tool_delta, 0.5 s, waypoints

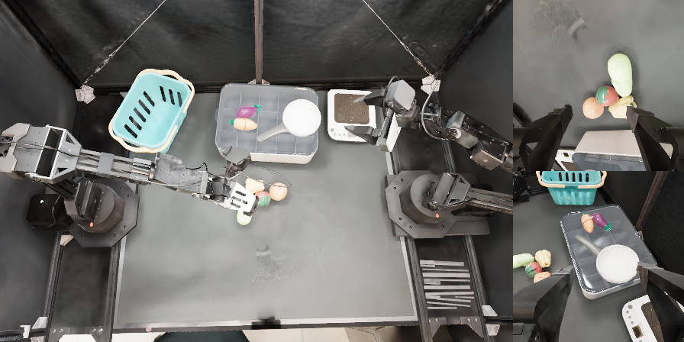R 227 753 421, -81 45 37, 38 -9 92, 71. L -38 920 250, 38 92 6, -84 31 45, 71. Camera 1069, 0 94 35, 100 0 0

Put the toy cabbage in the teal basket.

R524521430512478501500 L508508551456499460500
